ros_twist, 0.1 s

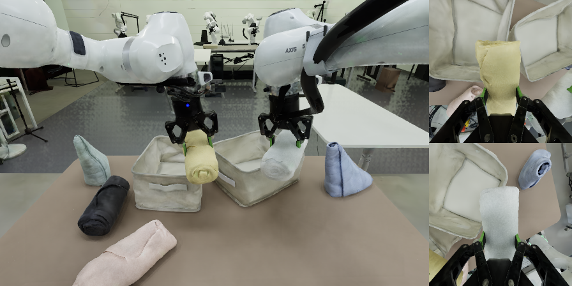R 490 -213 219, 2 -17 -99, -49 -86 14, 68. L 495 36 213, 3 -18 -98, 18 -97 18, 68. Camera -101 -14 556, 88 1 -48, 0 -100 0

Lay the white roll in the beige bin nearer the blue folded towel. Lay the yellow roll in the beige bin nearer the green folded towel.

right_twist: {linear: {x: 0.121, y: 0.036, z: -0.005}, angular: {x: -0.10, y: 0.06, z: -0.57}}
right_gripper: {position: 0.028}
left_twist: {linear: {x: 0.105, y: 0.088, z: 0.004}, angular: {x: 0.01, y: 0.00, z: -0.18}}
left_gripper: {position: 0.028}
